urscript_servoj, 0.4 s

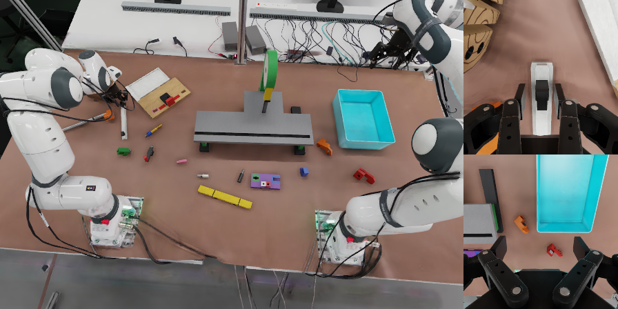R joints 0 2 -5 -93 0 91 -5, 549 -569 427, -8 -1 -100, 3 -100 0, 88. L joints 6 32 6 -116 -6 147 0, 589 648 29, 0 0 -100, 28 -96 0, 34. Camera -163 -22 1113, 41 2 -91, 7 -100 1
servoj([0.0043, 0.0358, -0.0787, -1.6272, -0.0074, 1.5961, -0.0852]) # right
rq_move(0) # right
servoj([0.1067, 0.5553, 0.1084, -2.0160, -0.1063, 2.5618, -0.0024]) # left
rq_move(156) # left

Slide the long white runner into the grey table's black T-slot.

servoj([0.1080, 0.5564, 0.1063, -2.0160, -0.1071, 2.5651, -0.0031]) # left
rq_move(167) # left
